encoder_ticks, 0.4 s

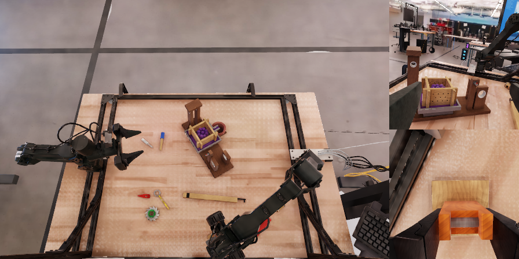R joints 39 128 98 -46 2 11, -297 -79 47, -12 22 -97, 89 46 0, 36. L joints -2 0 2 1 -17 -6, 37 226 221, 23 -97 5, -97 -23 12, 80. Camera -298 5 1043, 43 1 -90, 1 -100 -1
2495,3509,3163,1529,2074,2175,36,2021,2051,2068,2056,1860,1978,80

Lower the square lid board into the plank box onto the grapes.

2494,3490,3192,1484,2074,2175,22,2021,2051,2068,2056,1860,1978,80
